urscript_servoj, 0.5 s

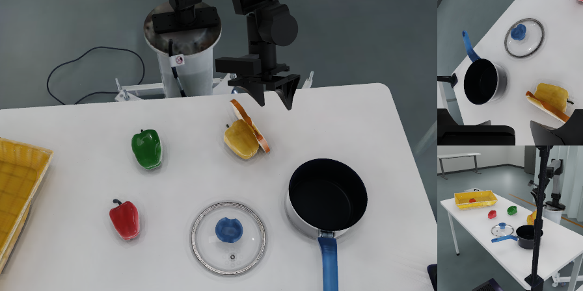R joints 17 107 99 -44 13 61, 462 143 184, 64 -3 -77, -58 -68 -46, 67. Camera 973 -88 971, -48 10 -87, 18 98 1
servoj([0.2995, 1.8652, 1.7192, -0.7619, 0.2182, 1.0628])
rq_move(26)

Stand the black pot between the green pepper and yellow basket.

servoj([0.3587, 2.1863, 2.0505, -0.9256, 0.2081, 1.5609])
rq_move(34)
